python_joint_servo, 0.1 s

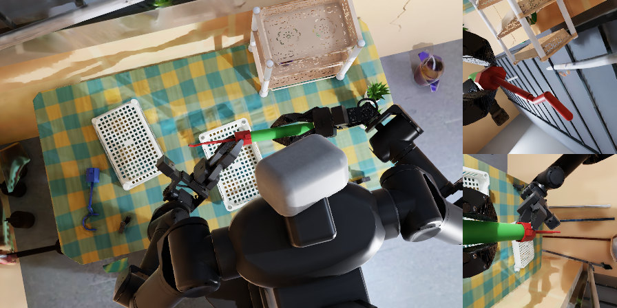R joints 18 -37 11 -120 -9 2 60, 278 -43 243, 10 93 -34, 99 -8 8, 30. L joints 17 34 -29 -91 77 -3 -64, 284 58 243, 46 -80 39, -60 4 80, 33. Camera 19 146 1798, 15 -4 -99, -24 -97 0
right.servo_j([0.317, -0.643, 0.186, -2.087, -0.161, 0.033, 1.054])
right.gripper.move(0.030)
left.servo_j([0.304, 0.596, -0.511, -1.582, 1.350, -0.048, -1.116])
left.gripper.move(0.033)

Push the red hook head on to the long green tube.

right.servo_j([0.305, -0.644, 0.192, -2.078, -0.162, 0.031, 1.062])
right.gripper.move(0.000)
left.gripper.move(0.000)
